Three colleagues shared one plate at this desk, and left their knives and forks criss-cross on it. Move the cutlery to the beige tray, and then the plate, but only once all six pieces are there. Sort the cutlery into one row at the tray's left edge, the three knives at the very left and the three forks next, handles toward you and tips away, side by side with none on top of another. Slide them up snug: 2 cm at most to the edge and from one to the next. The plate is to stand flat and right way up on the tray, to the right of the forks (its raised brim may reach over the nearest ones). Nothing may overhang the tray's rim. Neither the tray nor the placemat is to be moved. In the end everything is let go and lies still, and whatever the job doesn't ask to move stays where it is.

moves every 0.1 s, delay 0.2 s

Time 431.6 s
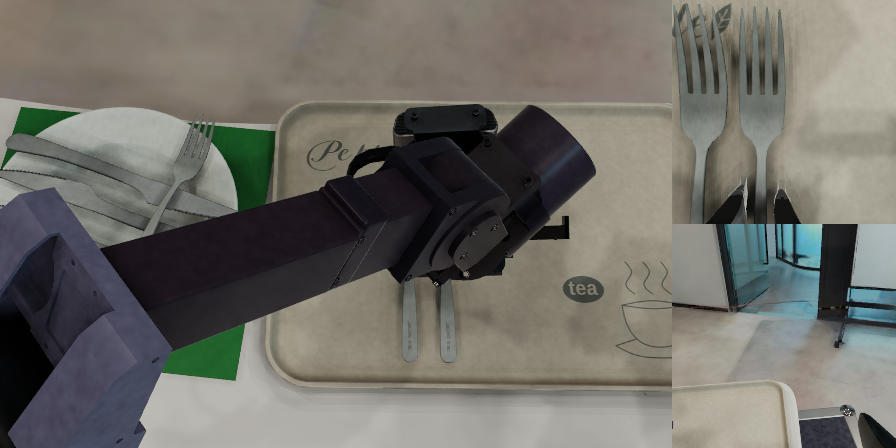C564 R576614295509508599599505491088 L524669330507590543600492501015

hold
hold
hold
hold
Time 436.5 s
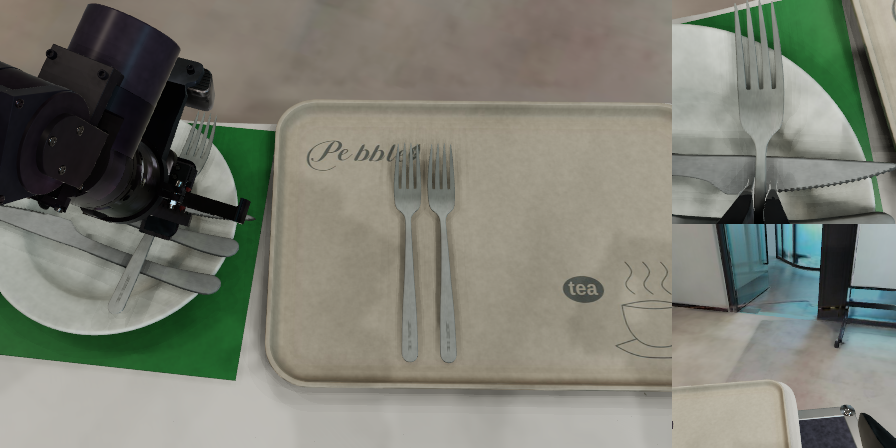C564 R576614295509508599599505491088 L467660333512594533595498469007

L499502499
L500501499
L499501498
L500501499
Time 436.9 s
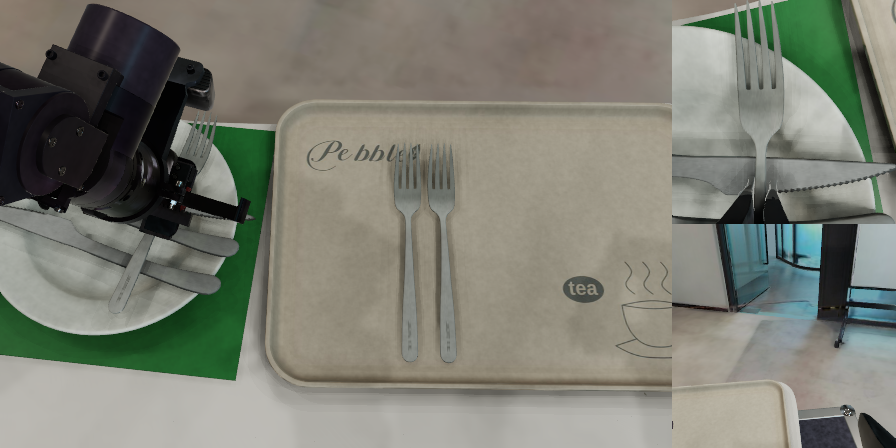C564 R576614295509508599599505491088 L467660333513593533595498469007

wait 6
L499501499499500501514
L499501499499500501514
L500500499500500500510
L502494505503499499500
L502494505503499499500
L502494505
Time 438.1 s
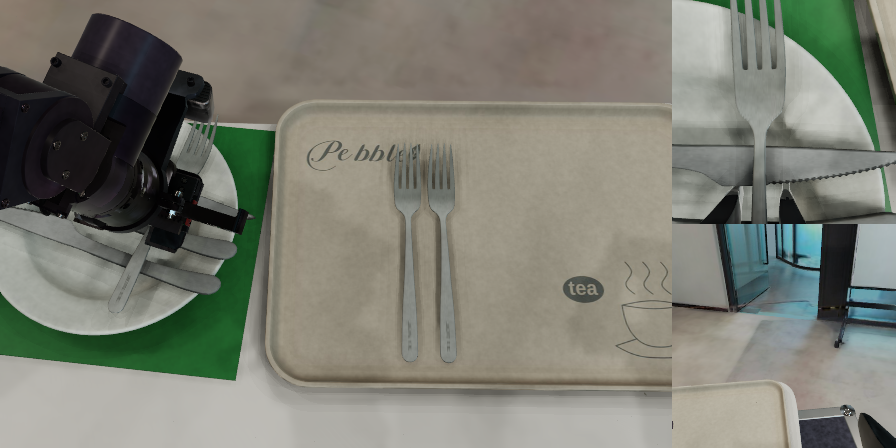C564 R576614295509508599599505491088 L466662331511595530595499469019

L501495504
L501494503
L501493502
L500491500
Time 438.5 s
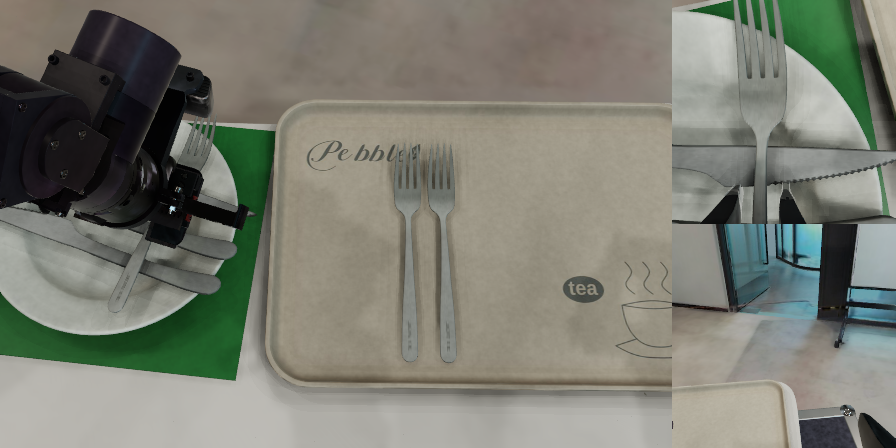C564 R576614295509508599599505491088 L466661332511594532595499469019

L499490498
L497493492498500501500
L496497487
L495500483497500501500
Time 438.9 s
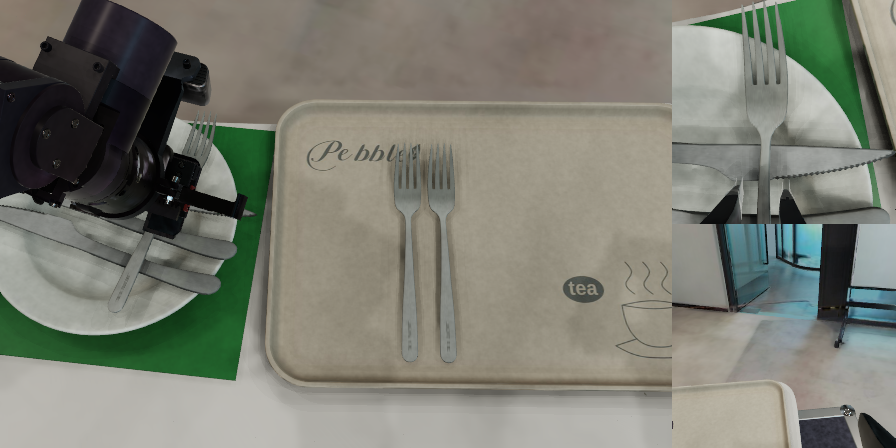C564 R576614295509508599599505491088 L466657332512594533595499470019

L494502482497500501500
L496503485
L498504489498500501500
L500506495
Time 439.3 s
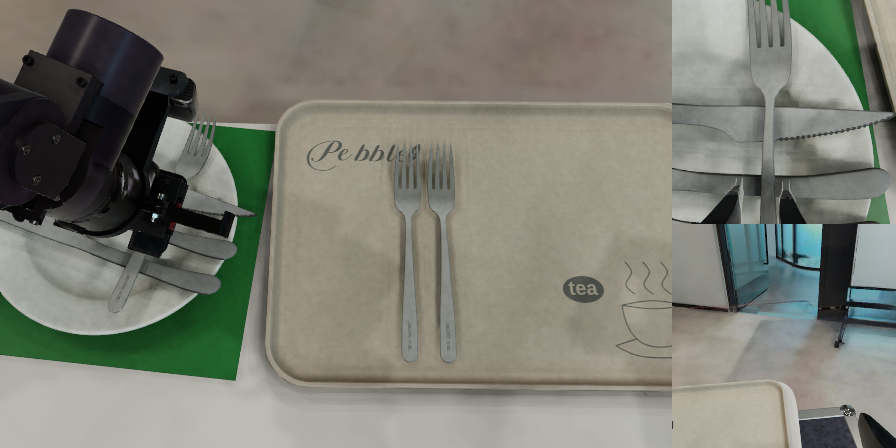C564 R576614295509508599599505491088 L464657326511595530595499470019

L500508497
L499508498
L500508498
L500506499
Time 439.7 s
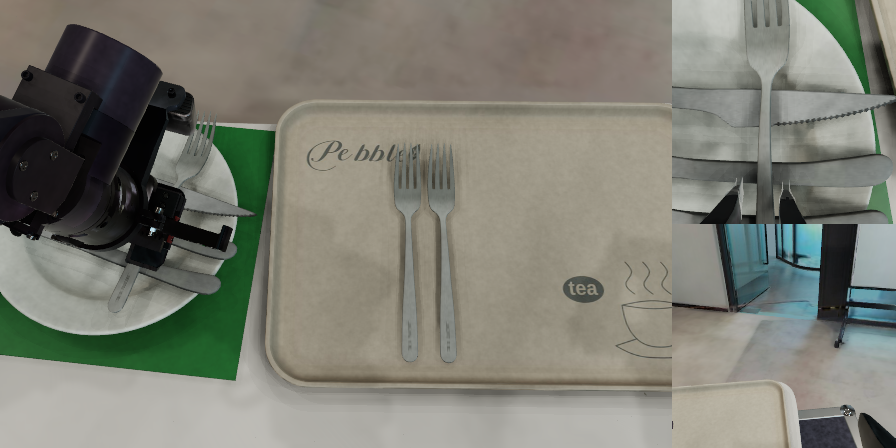C564 R576614295509508599599505491088 L464658325511595530595499470019

L500505498
L499504498499500500480
L499504498499500500480
L500503498499500500491
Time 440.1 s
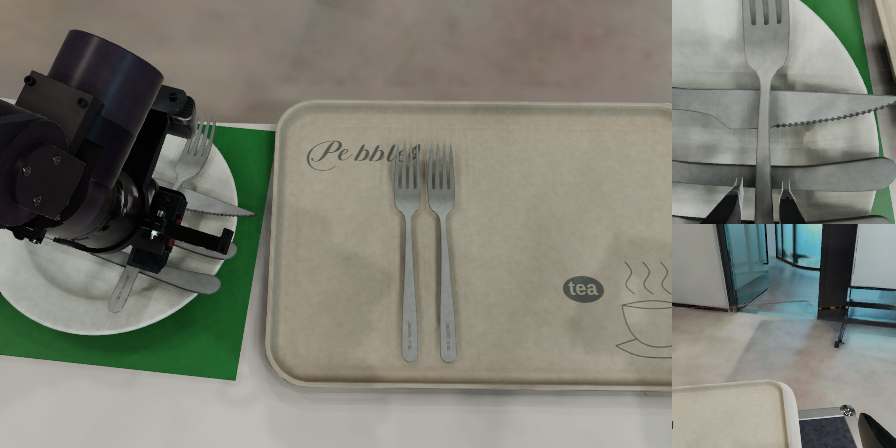C564 R576614295509508599599505491088 L464659325511595530595499470009

L500503498499500500491
L500503498499500500491
L500503498
L500503498
L500502498
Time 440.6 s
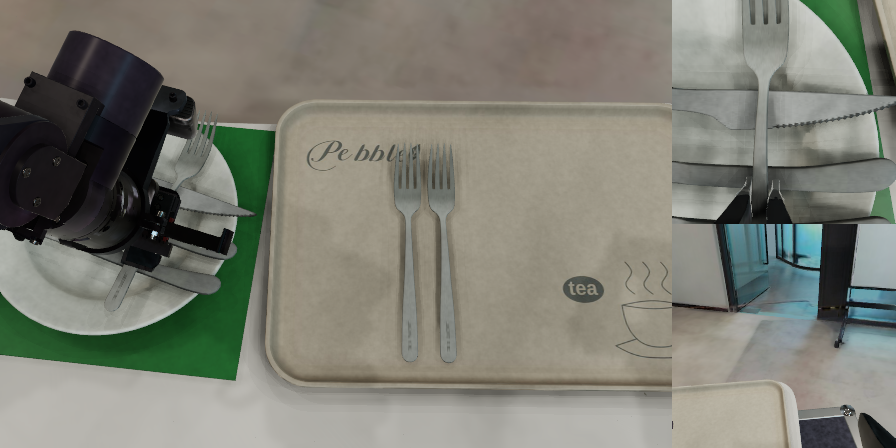C564 R576614295509508599599505491088 L464659325511595531595499470009

L499502498
L499502498
L500502497
L500502498
L499502498
L499502498
L499501498
L499501498
L499501498
L499501498
L499501498
L499501498
L499501498
L499500498
L499498498
L499499498499500501514
L499499498499500501510
L499498500499500500507
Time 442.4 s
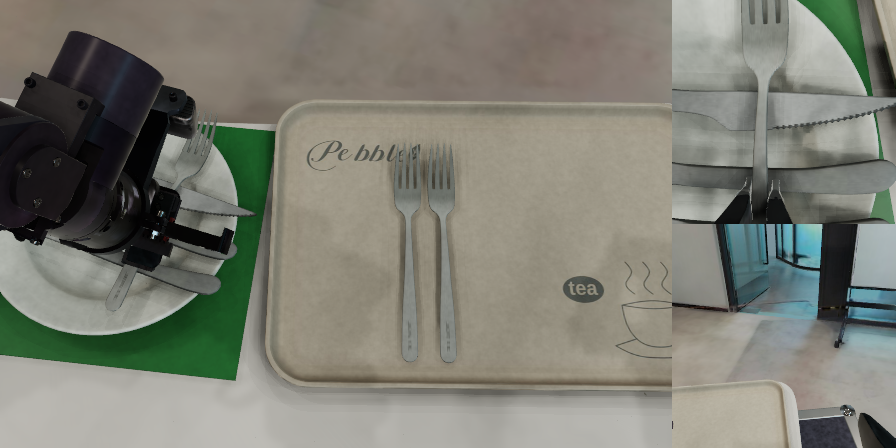C564 R576614295509508599599505491088 L464659325511595530595499470011

L502493506
L504492507503500499500
L503493507503500499500
L501494505502500500500
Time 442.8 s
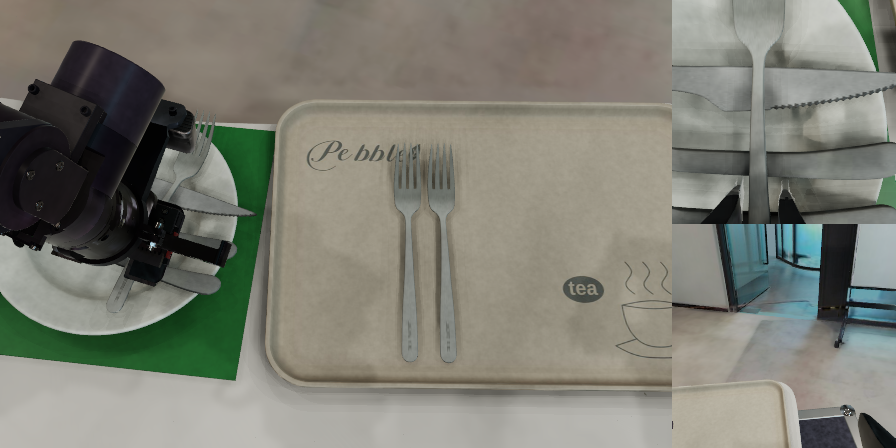C564 R576614295509508599599505491088 L463660323510596527595499470018

L500496503500500500500
L498498501497501501500
L498500497495502502500
L499502496495502502500
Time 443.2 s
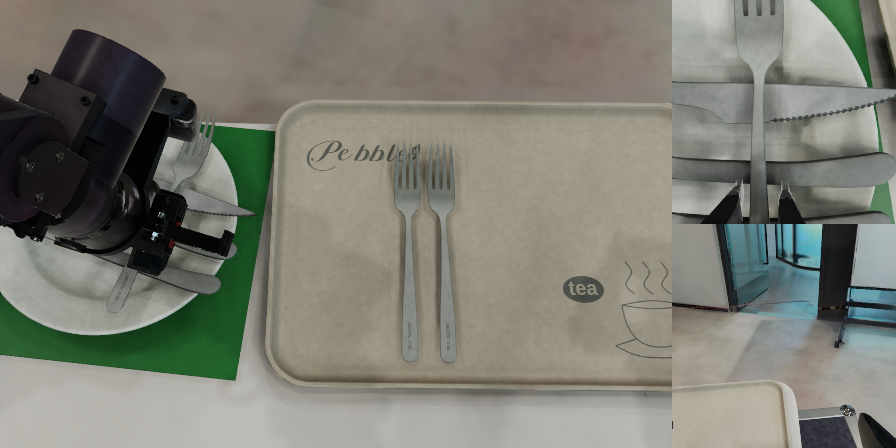C564 R576614295509508599599505491088 L464658325510596527595499470018

L499504496495502502500
L499505497497501501500
L500506497
L500506498
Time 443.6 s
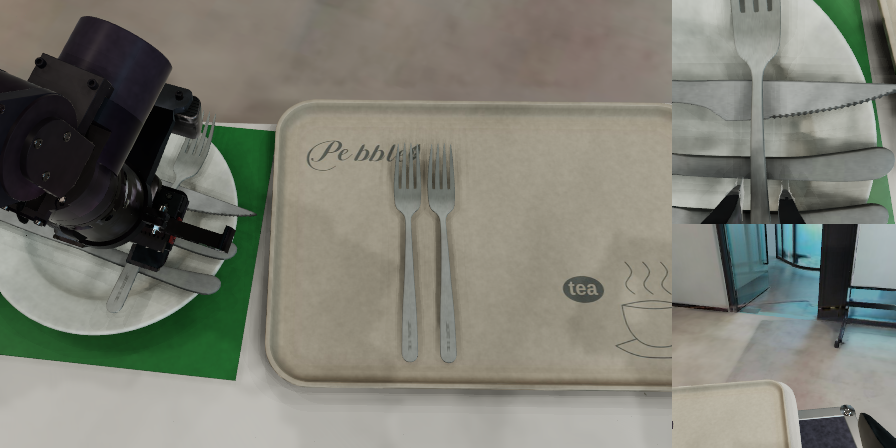C564 R576614295509508599599505491088 L464659324509597524595499468018

L500506498
L500505498
L500504498
L500504499
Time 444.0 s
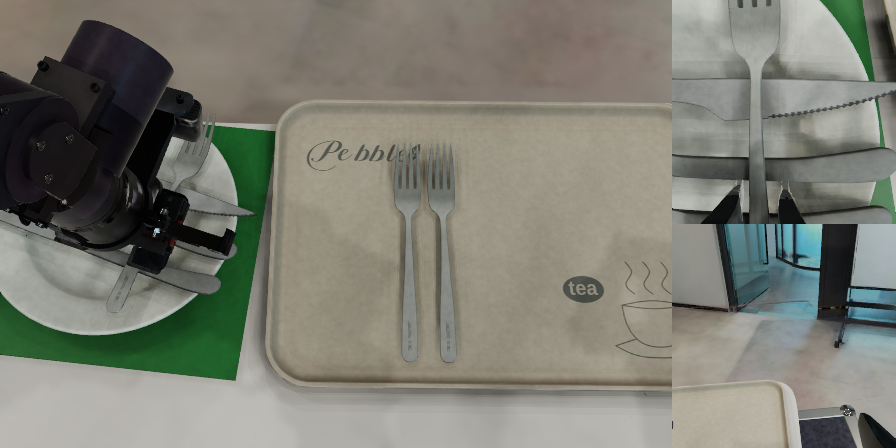C564 R576614295509508599599505491088 L464659324509597523595499468018

L500504499
L500503498
hold
hold
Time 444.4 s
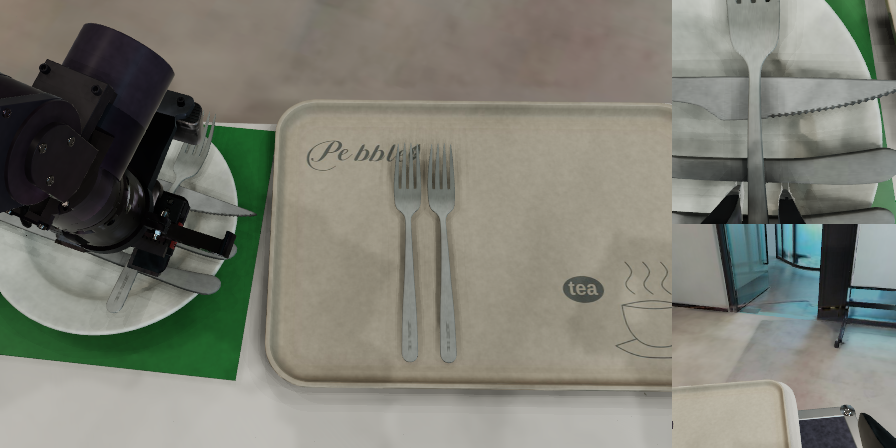C564 R576614295509508599599505491088 L464660324509597523595499468018

hold
L500501500500500500481
L500501500500500500481
L500501500500500500490
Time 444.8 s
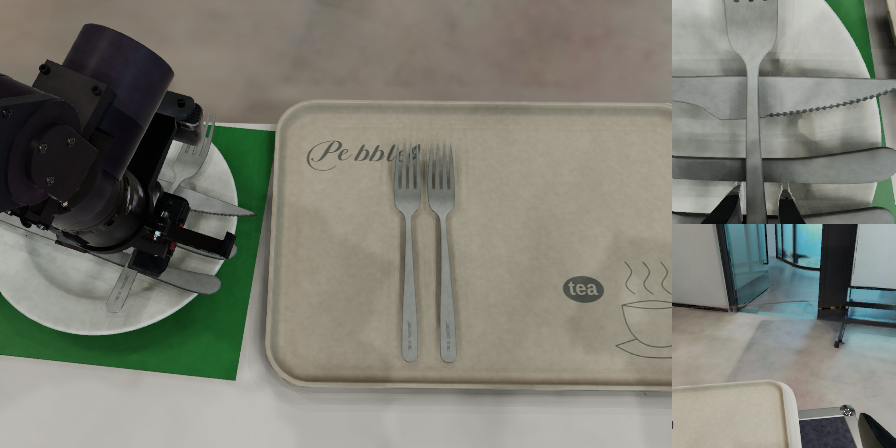C564 R576614295509508599599505491088 L464660324509597523595499468014

L500501500500500500490
L500500500500500500490
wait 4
L500497500
L500495499
L499489499
L499482499
L501478501
L501477502
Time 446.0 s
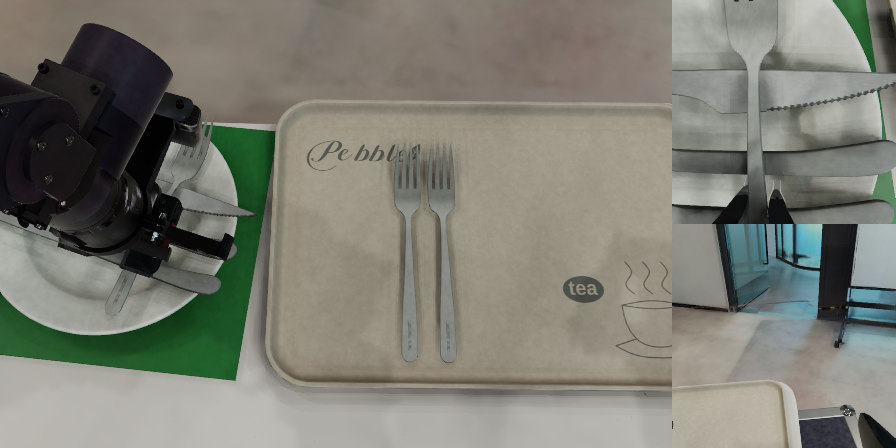C564 R576614295509508599599505491088 L463658323508597521595499468010

L508482501501499499490
L516486500501498498490
L531491499502496497490
L543494497502494497490
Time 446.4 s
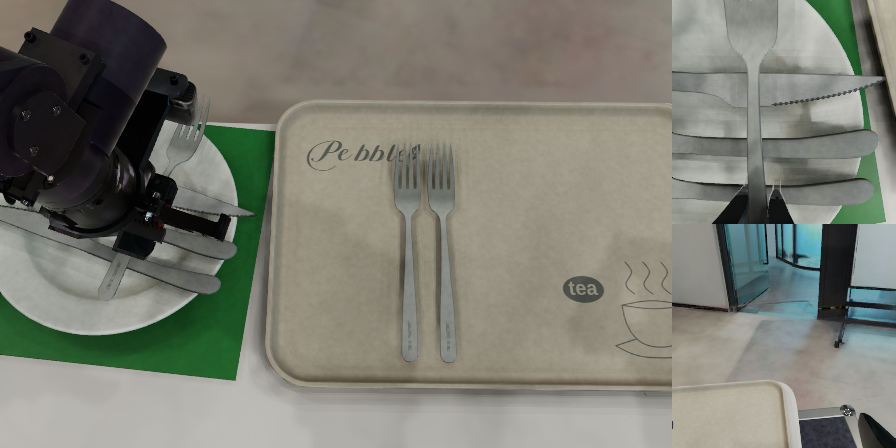C564 R576614295509508599599505491088 L465652323509597522595498469010

L555496496502492496490
L560496497502490495490
L566496496503489495490
L568496496503488495490
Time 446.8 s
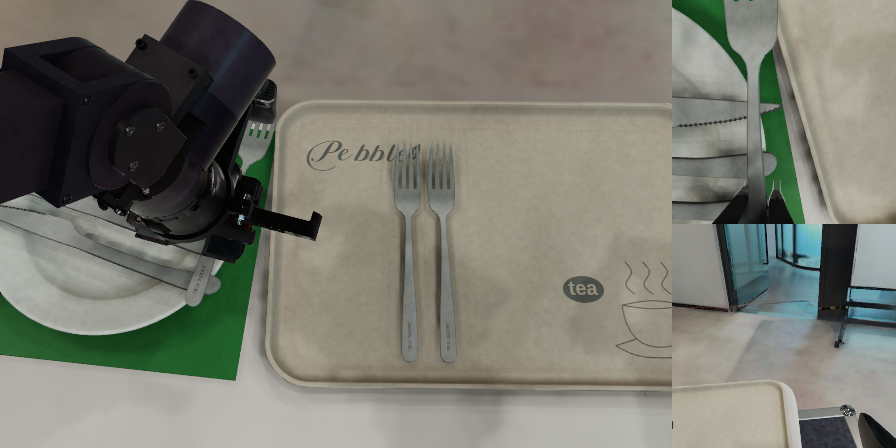C564 R576614295509508599599505491088 L486652322513596524597494475010

L567496495503488495490
L565496496504488495490
L557497497504488496490
L552497497503489497490
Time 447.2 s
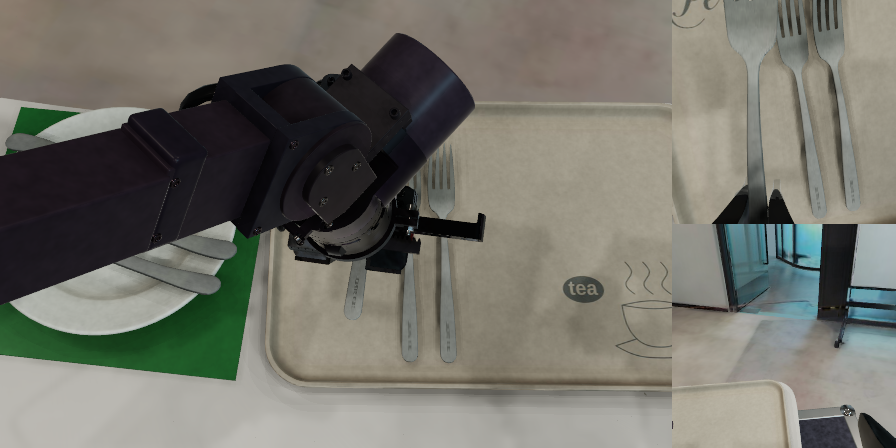C564 R576614295509508599599505491088 L513652320516594529598488486010

L538505499503491498490
L528513499502493499490
L514519501502495500490
L505520503502497500490
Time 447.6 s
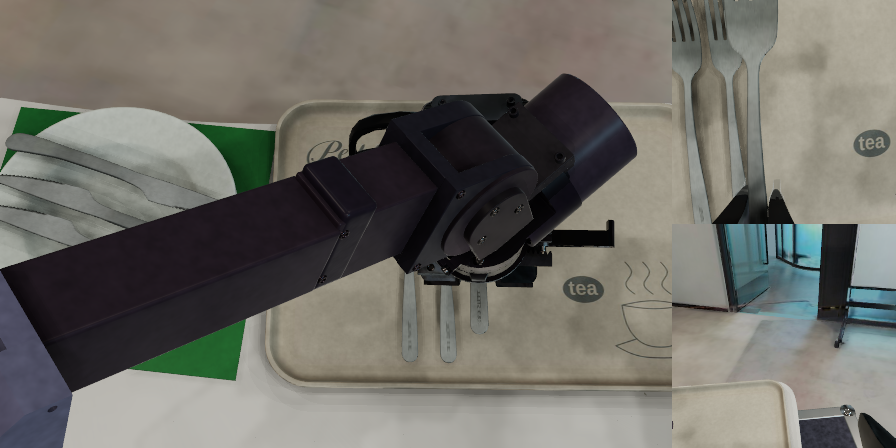C564 R576614295509508599599505491088 L531656319516593533599485494010

L502514505503498499490
L501510505503498499490
L501502504502498499490
L501497504
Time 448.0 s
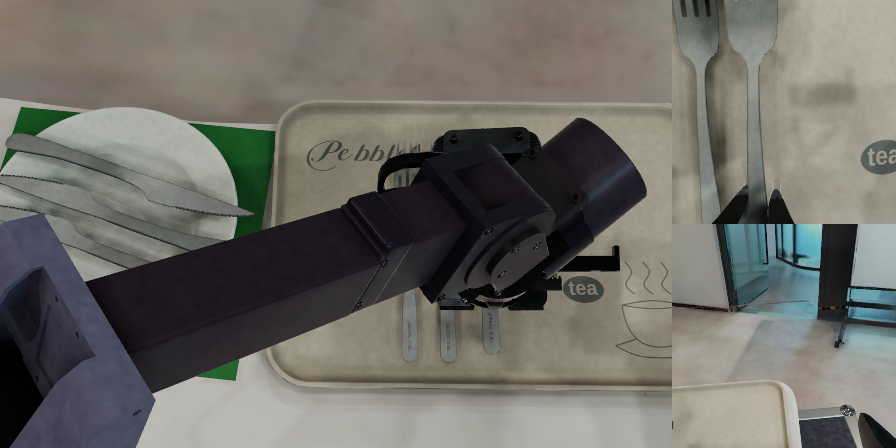C564 R576614295509508599599505491088 L532664318515593533599485496010

L501496504
L501496504
L501495503
L500496503
L501497502
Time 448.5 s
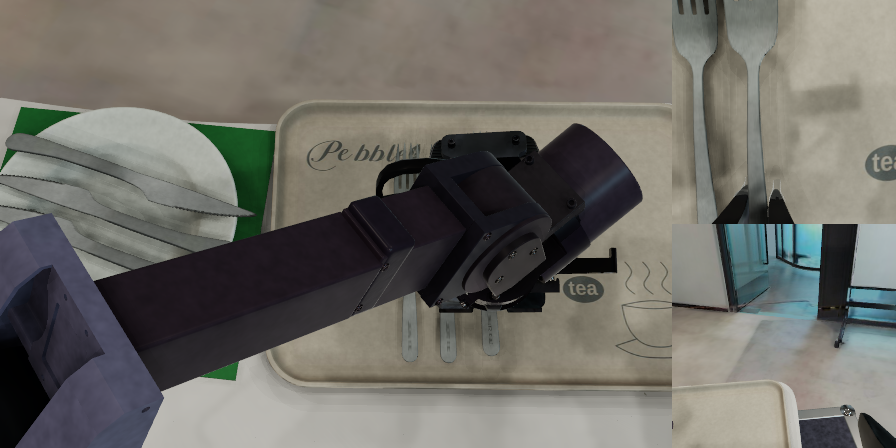C564 R576614295509508599599505491088 L532664319515593534599485497010

L501497502
L501497501
hold
hold
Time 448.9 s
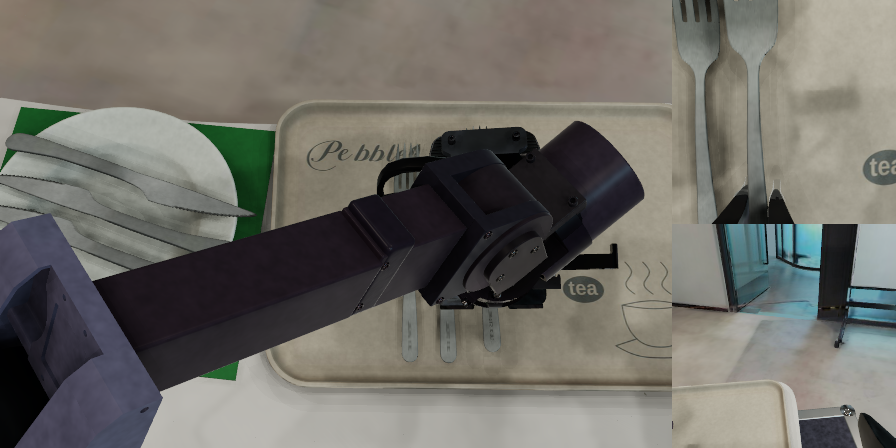C564 R576614295509508599599505491088 L532663319515593535599485497010

L500503500
L500506500
L500511500
L499516500
L499517499
L498513499
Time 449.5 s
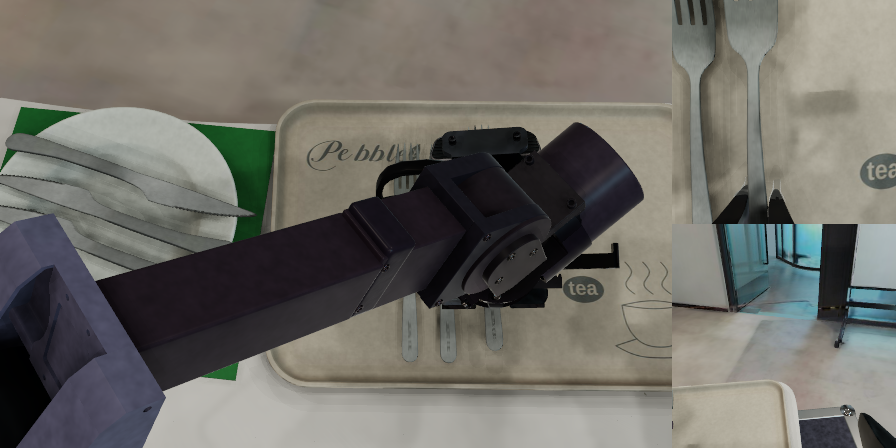C564 R576614295509508599599505491088 L533665320516592535599484497010

L499508500
L499505500
L499505499500500501514
L499504499500500501508
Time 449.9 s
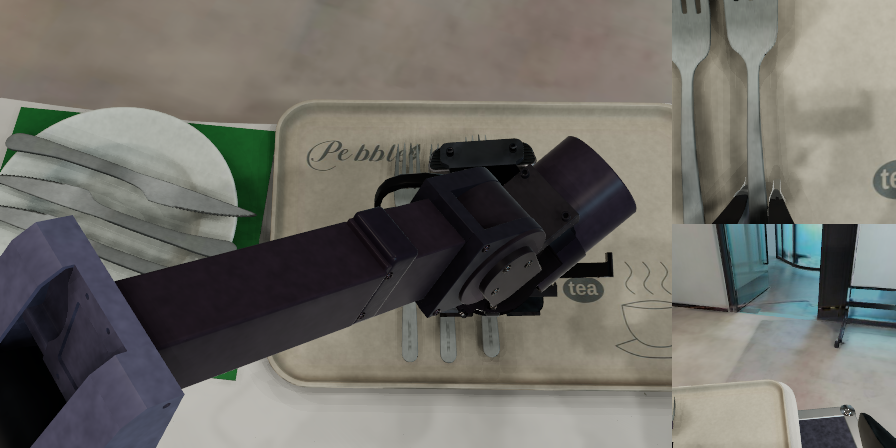C564 R576614295509508599599505491088 L532668320516592535599484497010

L499504499499501501505
L499504498
L499503498
L499502498
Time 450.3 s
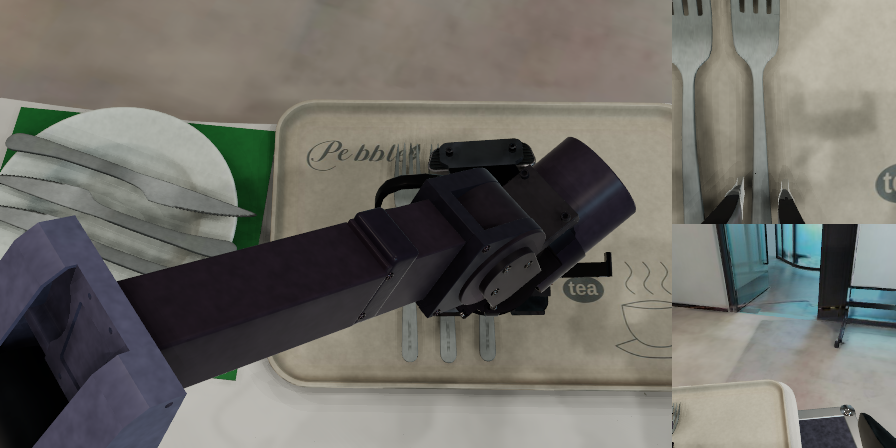C564 R576614295509508599599505491088 L532668320515592536599485498018

L500502499
hold
hold
hold
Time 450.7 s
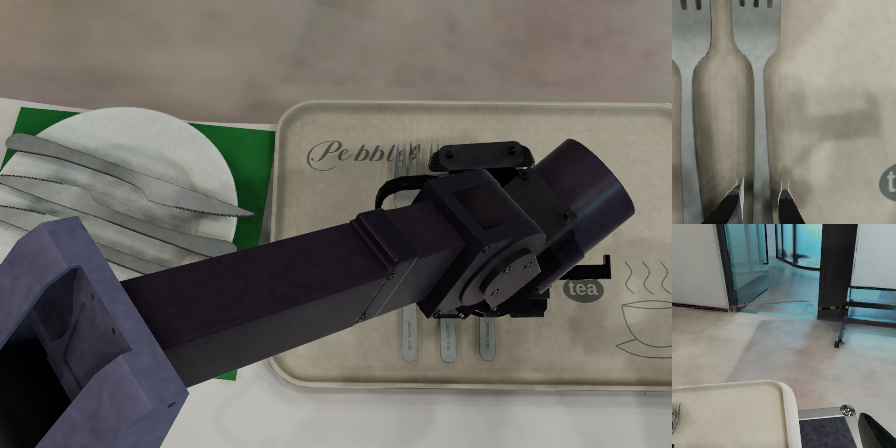C564 R576614295509508599599505491088 L532669320515593535599485497018

hold
L500492500
L500484500
L497472500500501500500
L495460502501503499500
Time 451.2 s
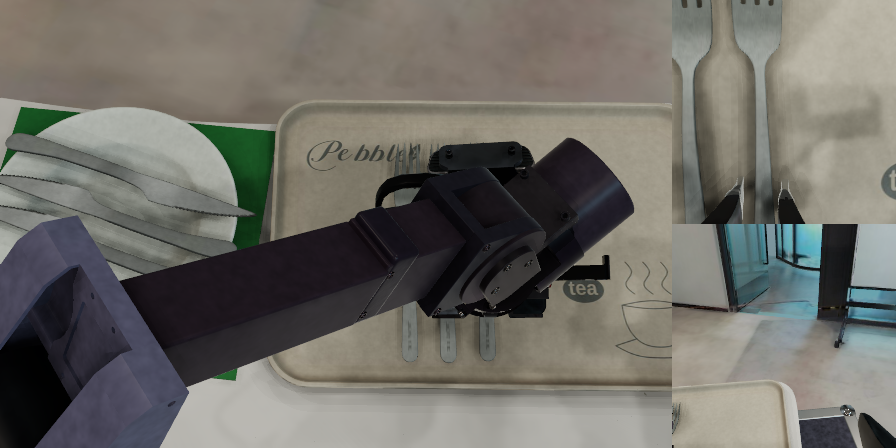C564 R576614295509508599599505491088 L532668319514593534599486497018

L485462506500511500500
L474470509498519501500
L459486512497528504500
L450494516497535505500
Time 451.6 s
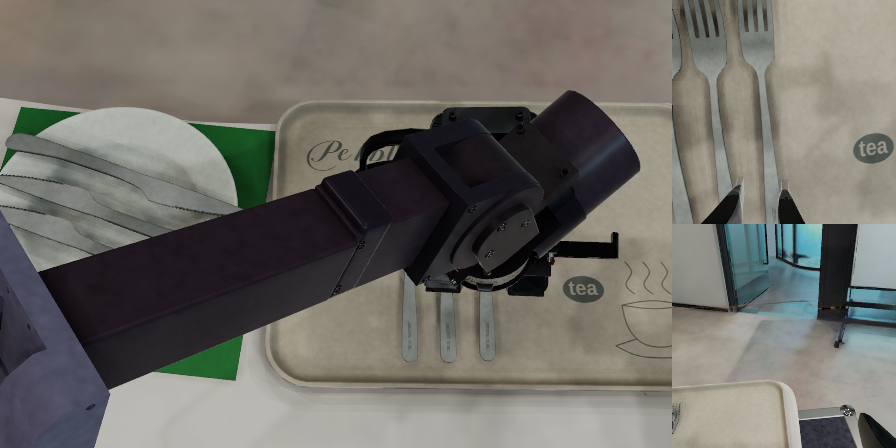C564 R576614295509508599599505491088 L527655320519593530598486485018

L445496517498543505500
L441494518498547506500
L436494518499551507500
L432495517499553508500
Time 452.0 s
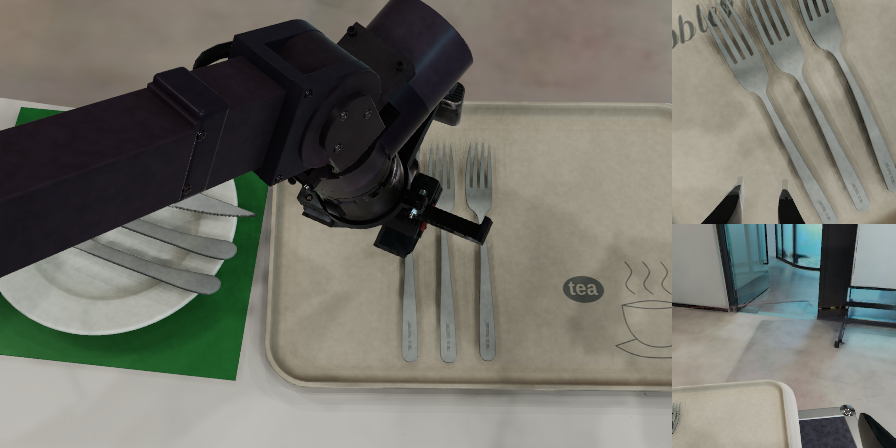C564 R576614295509508599599505491088 L505654327523596515581490442018

L433494517500554508504
L433495517501554509500
L437499514501551509500
L440500512501547508500
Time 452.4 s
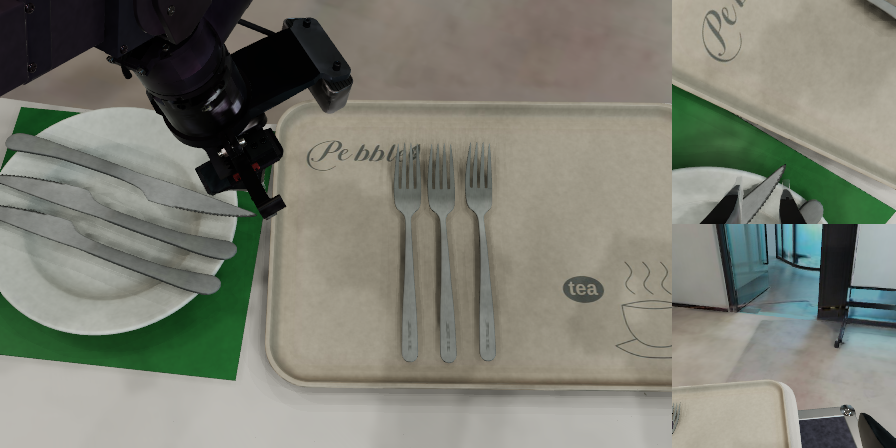C564 R576614295509508599599505491088 L477651337518598501532495405021

L449499511502541506500
L456499510503536505500
L470500507502526504500
L480500504501518503500
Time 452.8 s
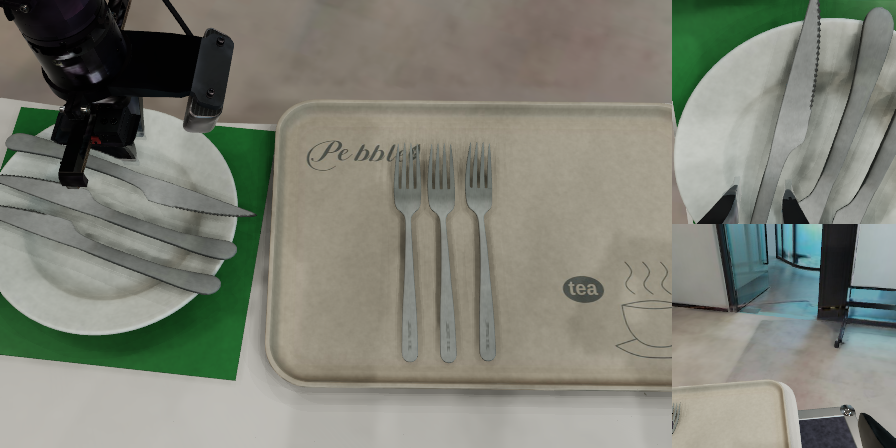C564 R576614295509508599599505491088 L456651342509600496481498402021

L491500500500509501500
L498500498499504500500
L500501498
L501501498
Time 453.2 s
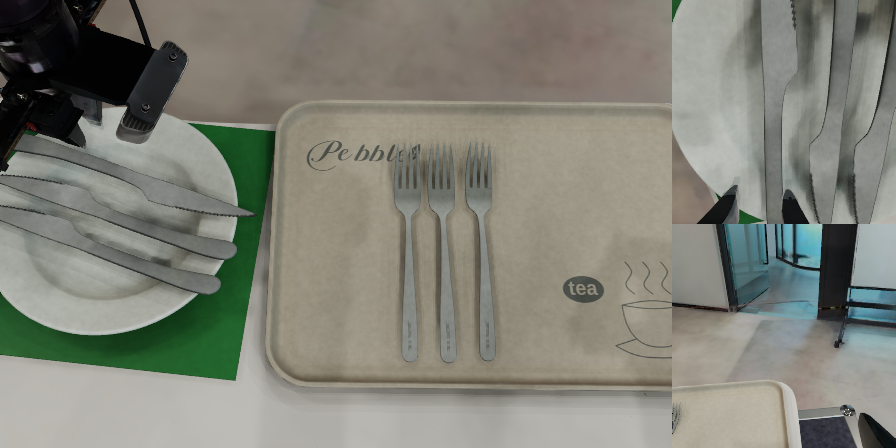C564 R576614295509508599599505491088 L451650343506600497467499406021

L501501498
L501500498
L501500498
hold
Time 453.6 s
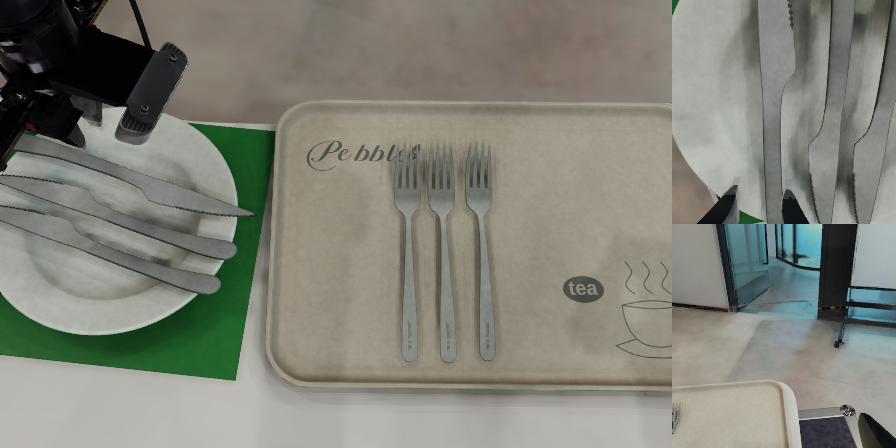C564 R576614295509508599599505491088 L451650343506600496466499406021

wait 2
L501505499
L500510499
L501521499
L501530499501501500500
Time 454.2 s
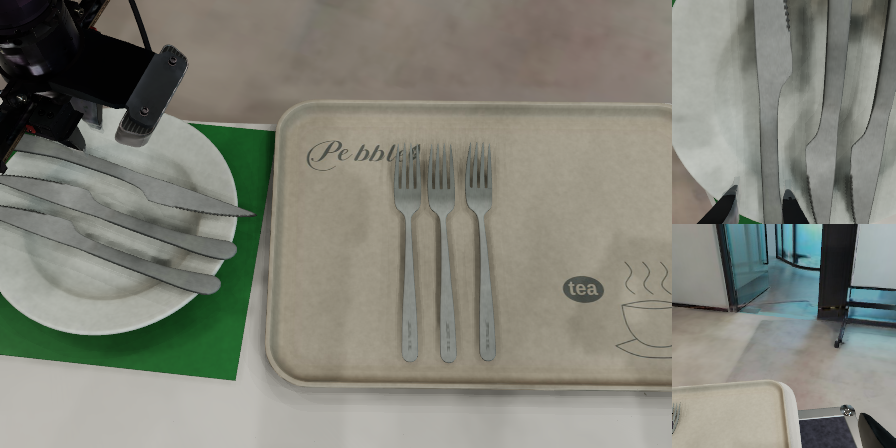C564 R576614295509508599599505491088 L451652342506600496466498406021

L501526500
L501517503
L501508503
L501505501
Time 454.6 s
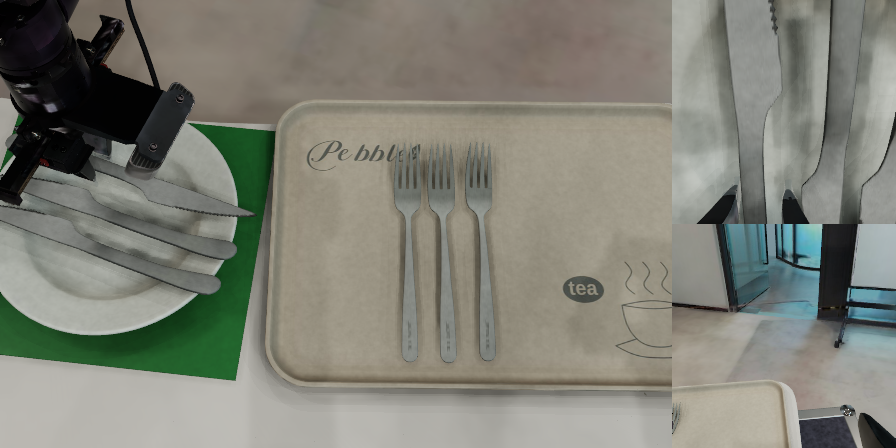C564 R576614295509508599599505491088 L451661342506600496466498406021

L500503500
hold
L500501500500500500478
L500501500500500500478
